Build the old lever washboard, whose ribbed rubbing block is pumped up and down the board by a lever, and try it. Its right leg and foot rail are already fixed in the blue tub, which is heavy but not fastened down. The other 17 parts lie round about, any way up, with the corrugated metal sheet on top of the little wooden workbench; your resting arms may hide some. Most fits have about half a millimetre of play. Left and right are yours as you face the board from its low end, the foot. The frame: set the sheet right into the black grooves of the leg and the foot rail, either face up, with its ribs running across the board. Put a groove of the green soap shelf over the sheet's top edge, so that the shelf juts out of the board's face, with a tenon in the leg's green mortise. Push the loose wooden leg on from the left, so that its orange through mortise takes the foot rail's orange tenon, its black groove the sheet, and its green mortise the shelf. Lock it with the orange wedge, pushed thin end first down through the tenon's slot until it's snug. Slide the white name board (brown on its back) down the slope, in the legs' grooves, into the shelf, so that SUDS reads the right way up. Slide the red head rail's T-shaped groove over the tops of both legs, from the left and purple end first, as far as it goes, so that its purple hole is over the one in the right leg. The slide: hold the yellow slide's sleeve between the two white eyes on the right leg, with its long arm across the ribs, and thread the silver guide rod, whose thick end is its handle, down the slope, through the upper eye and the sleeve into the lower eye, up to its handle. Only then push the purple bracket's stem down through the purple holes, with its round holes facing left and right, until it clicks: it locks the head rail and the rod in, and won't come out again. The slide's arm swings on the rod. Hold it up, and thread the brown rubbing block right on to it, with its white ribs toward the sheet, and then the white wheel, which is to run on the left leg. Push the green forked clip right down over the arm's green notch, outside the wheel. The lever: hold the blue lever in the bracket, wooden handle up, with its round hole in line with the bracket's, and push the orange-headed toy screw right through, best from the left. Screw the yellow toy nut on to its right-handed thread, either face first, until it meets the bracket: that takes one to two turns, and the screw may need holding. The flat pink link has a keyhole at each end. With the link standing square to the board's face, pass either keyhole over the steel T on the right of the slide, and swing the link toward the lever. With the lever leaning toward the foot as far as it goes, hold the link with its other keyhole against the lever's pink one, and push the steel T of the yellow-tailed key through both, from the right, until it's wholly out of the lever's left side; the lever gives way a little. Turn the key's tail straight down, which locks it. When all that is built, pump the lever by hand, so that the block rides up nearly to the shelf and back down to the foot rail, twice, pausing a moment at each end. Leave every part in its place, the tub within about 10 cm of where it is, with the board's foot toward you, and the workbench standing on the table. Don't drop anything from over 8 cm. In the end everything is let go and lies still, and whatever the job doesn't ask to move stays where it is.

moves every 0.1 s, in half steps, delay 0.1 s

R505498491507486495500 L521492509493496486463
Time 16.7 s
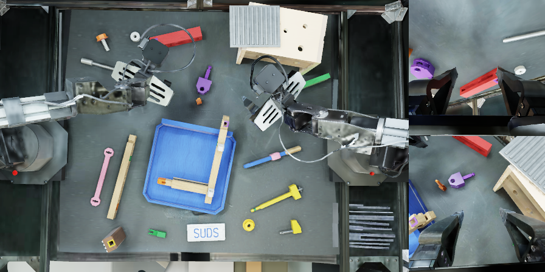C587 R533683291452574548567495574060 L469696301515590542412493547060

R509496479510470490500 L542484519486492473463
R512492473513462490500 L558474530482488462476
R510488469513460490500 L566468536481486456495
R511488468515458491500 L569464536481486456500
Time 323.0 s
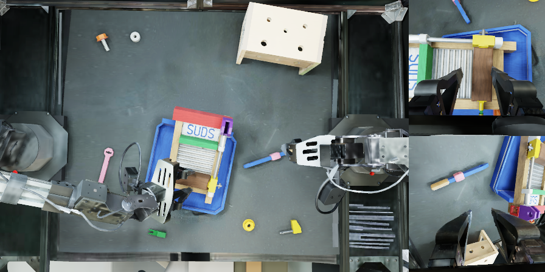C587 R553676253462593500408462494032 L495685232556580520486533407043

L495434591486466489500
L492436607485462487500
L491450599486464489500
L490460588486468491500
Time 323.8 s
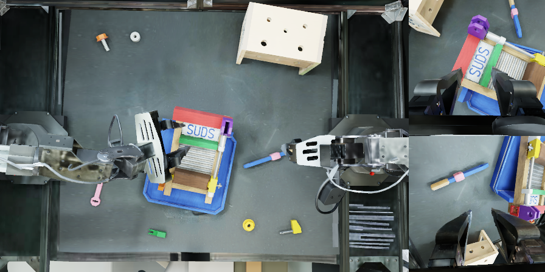C587 R553676253462593500408462494032 L491669260557577529522520404043

L486480577489470494500
L483486584489468494500
L481490583488468496500
L480492579490470497500
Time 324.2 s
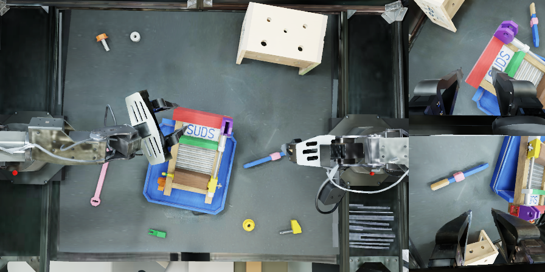C587 R553676253462593500408462494032 L488666274554577535539513409043

L477498579488470498500
L477498579490468497500
L478500578490468497500
L475506575488468498500
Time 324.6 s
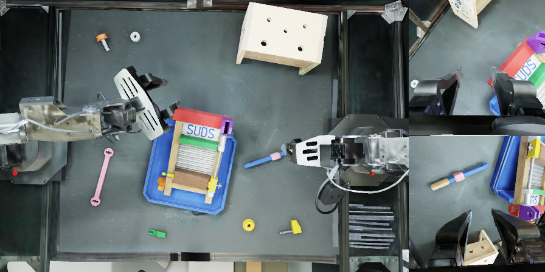C587 R553676253462593500408462494032 L483666287548578540555508417043

L472510575488468498500
L473510574488470498500
L472518572489470501500
L470526571487468503500
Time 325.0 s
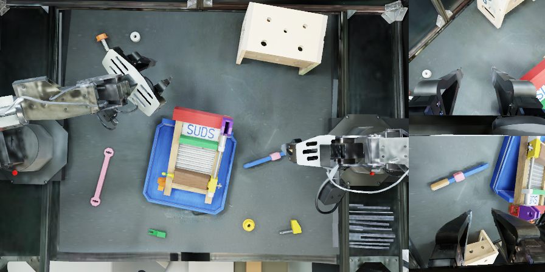C587 R553676253462593500408462494032 L476667300541581543569503428043

L473530568487470503500
L470536566486470504500
L467540566486470504500
L468540562485470503500
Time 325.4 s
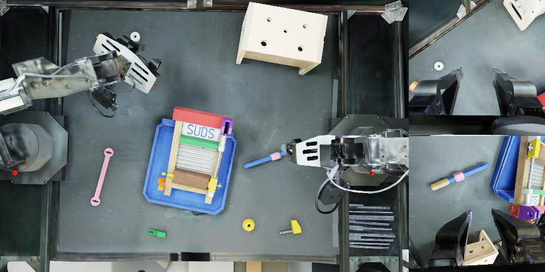C587 R553676253462593500408462494032 L469672311531585543581501441043

L468546559483470505500
L466550557483470505500
L467550553485470506500
L467556550484470507500
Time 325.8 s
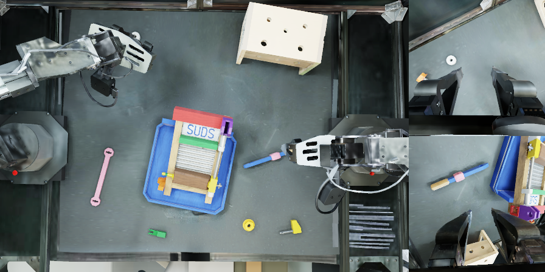C587 R553676253462593500408462494032 L462680320521589540590499456043

L466560547482472506500
L469560544482474506500
L480542530487482503500
L485536524490484502500
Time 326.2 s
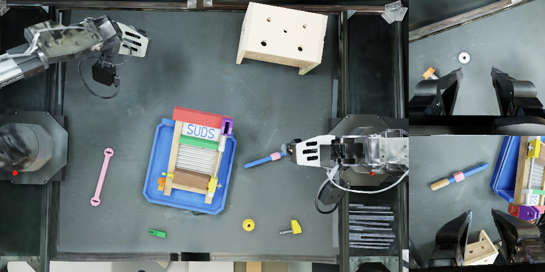C587 R553676253462593500408462494032 L455688327512593535595499469043

L490536518489486504500
L489538517491486505500
L489532517492488504500
L493528515493490502500
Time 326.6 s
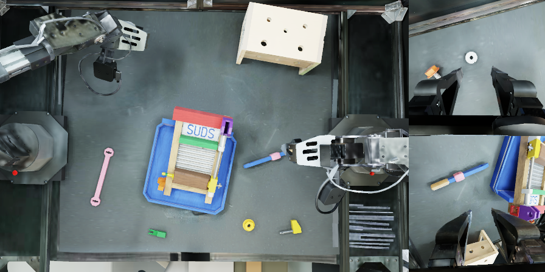C587 R553676253462593500408462494032 L452693329508595531597500475043

L496522515494492501500
L497522513494492501500
L497520510496492502500
L497520510496494502500
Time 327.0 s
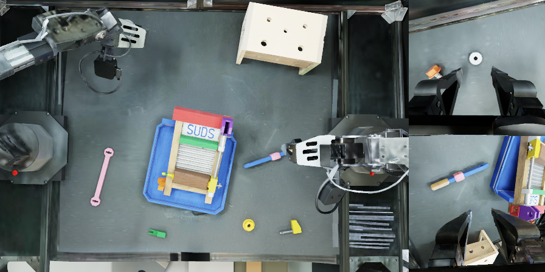C587 R553676253462593500408462494032 L451696330506596528598500479043

L498518512496494502500
L500514510496494502500
L502510507
L505508504
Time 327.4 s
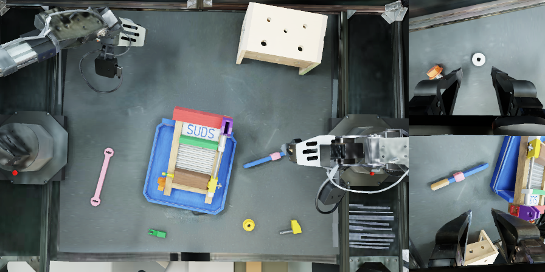C587 R553676253462593500408462494032 L450697331504596527598501481043

L505506504
L505506504
L505506504
L505504504
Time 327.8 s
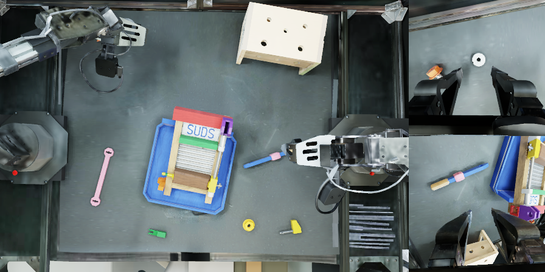C587 R553676253462593500408462493032 L450698331504596527598501482043

L503504503
hold
hold
hold
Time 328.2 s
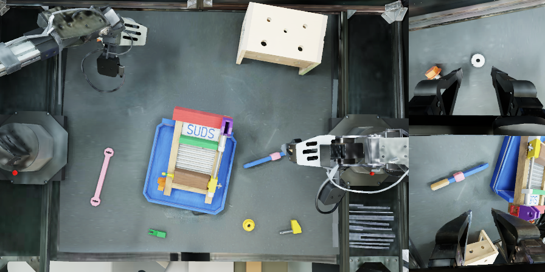C587 R553676253462593500408462493032 L450698332504596527598501482043

hold
L502522504500502500500
L502540507500504500500
L502546510500506500500
L499544504500506500500
L494532501
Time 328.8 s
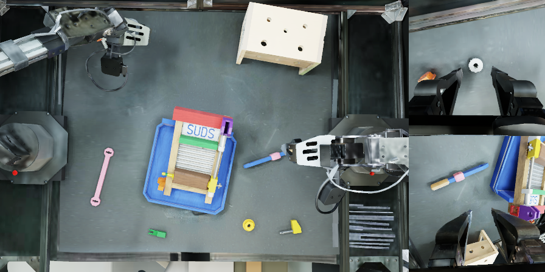C587 R553676253462593500408462493032 L452704334505596527598500481043

L494526498
L494526498
L494526498
L494526498
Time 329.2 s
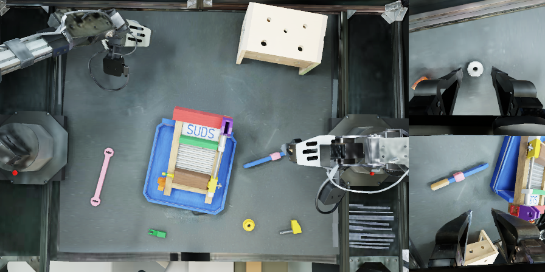C587 R553676253462593500408462493032 L452708335506596527598500480043

L494524498
L491524498
L494520498
L493516496
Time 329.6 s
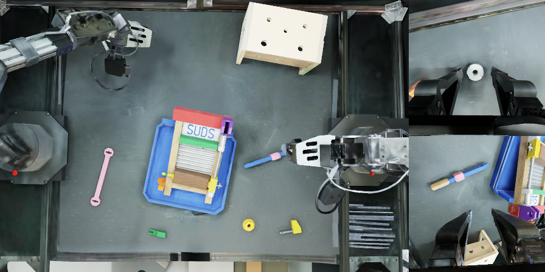C587 R553676253462593500408462493032 L452711335506596527598500480043

L494510495
L494506495
L494506492
L495504493
L492506494
L494504495
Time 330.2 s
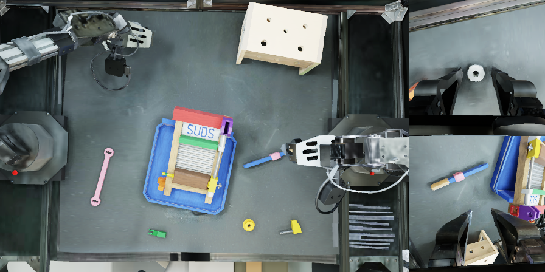C587 R553676253462593500408462493032 L452712335505596527598500480043

L497504495
hold
hold
hold
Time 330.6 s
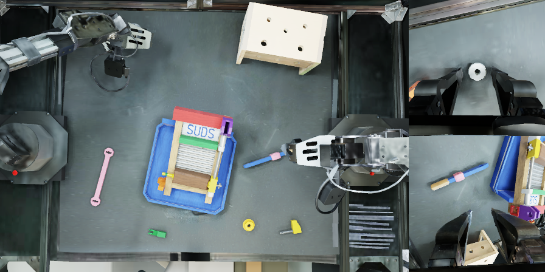C587 R553676253462593500408462493032 L451712335505596526598501479043

L500500500502500501460
L502498501502502501460
L501498498500500500471
L501498498500500500474
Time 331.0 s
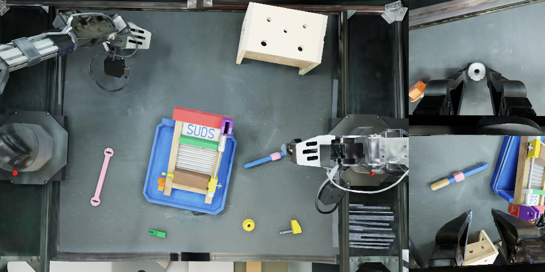C587 R553676253462593500408462493032 L451712335505596527598501479027

L503498500500500500474
L503498500500500500474
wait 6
L503472500500498497490
L507444498502496494490
L517430498505490484490
L527436496507484475490
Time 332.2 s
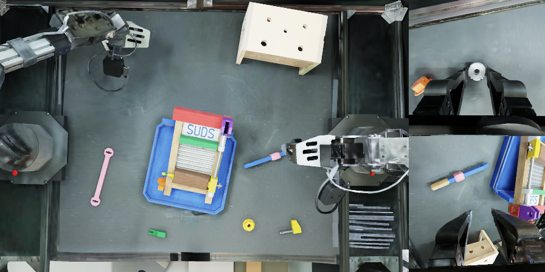C587 R553676253462593500408462493032 L451706334506596527598499483027

L532450490508478468490
L531462481506474464490
L532468477505474463490
L532470474503474461490
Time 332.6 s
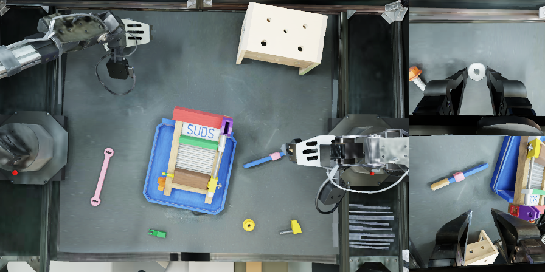C587 R553676253462593500408462493032 L457699332520592533598479498027

L529470474503474461490
L529470474502474460490
L527470473499474460490
L526468472497476459490
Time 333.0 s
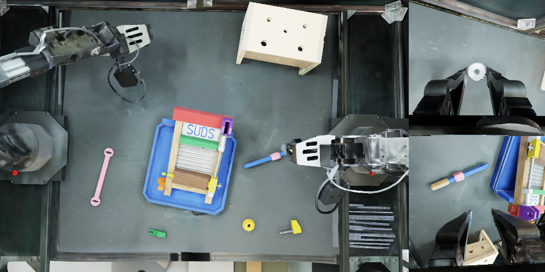C587 R553676253462593500408462493032 L462695328535585538589457514027

L525466469499478458490
L526462465500482456490
L528456456506492458490
L531452450511502458490
